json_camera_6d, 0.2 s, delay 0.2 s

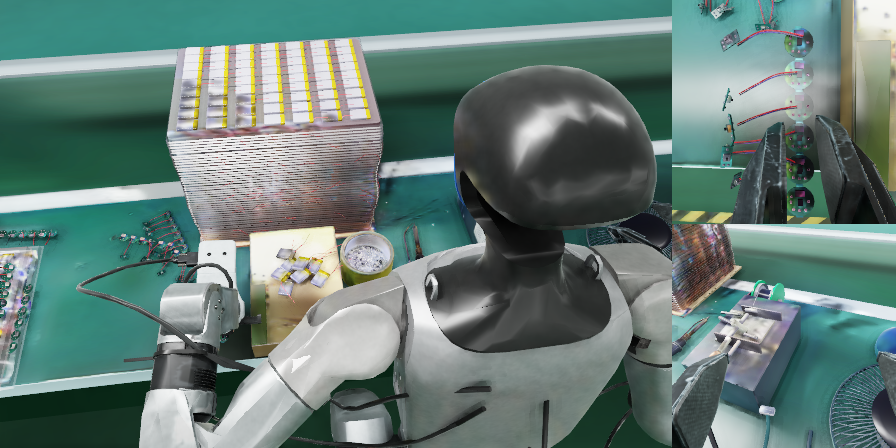R 420 -6 695, -46 -48 75, 88 -34 32, 82. L -164 126 724, -14 17 97, 99 -3 15, 14. Camera 723, 0 -62 -79
{"right": {"position": [0.420, -0.006, 0.695], "rotation": [-0.099, -0.808, -0.581, 0.883, -0.340, 0.323], "gripper": 0.082}, "left": {"position": [-0.164, 0.126, 0.724], "rotation": [-0.056, -0.985, 0.165, 0.988, -0.031, 0.151], "gripper": 0.014}}

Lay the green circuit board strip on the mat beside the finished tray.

{"right": {"position": [0.420, -0.006, 0.695], "rotation": [-0.099, -0.808, -0.581, 0.883, -0.340, 0.323], "gripper": 0.082}, "left": {"position": [-0.304, 0.125, 0.728], "rotation": [0.075, -0.984, 0.164, 0.931, 0.128, 0.341], "gripper": 0.007}}
